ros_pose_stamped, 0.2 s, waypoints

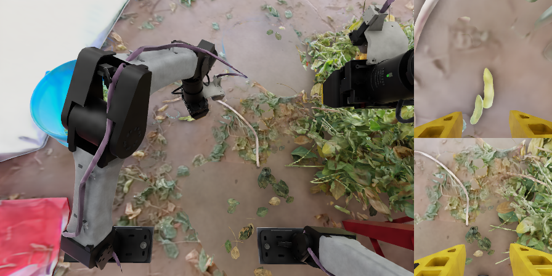R 280 -250 344, 36 2 -93, 3 -100 -1, 37. L 407 39 62, 2 0 -100, -89 -45 -1, 38. Camera 79 -2 648, 35 0 -93, 1 -100 0
right_pose: {position: {x: 0.2803, y: -0.2498, z: 0.3435}, orientation: {x: -0.983, y: -0.016, z: -0.183, w: 0.006}}
right_gripper: {position: 0.0372}
left_pose: {position: {x: 0.4068, y: 0.0390, z: 0.0619}, orientation: {x: -0.852, y: 0.524, z: -0.007, w: 0.004}}
left_gripper: {position: 0.0378}

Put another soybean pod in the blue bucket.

right_pose: {position: {x: 0.2803, y: -0.2497, z: 0.3434}, orientation: {x: -0.983, y: -0.016, z: -0.183, w: 0.006}}
right_gripper: {position: 0.0379}
left_pose: {position: {x: 0.4019, y: 0.0349, z: 0.0328}, orientation: {x: -0.850, y: 0.526, z: 0.005, w: 0.001}}
left_gripper: {position: 0.0385}
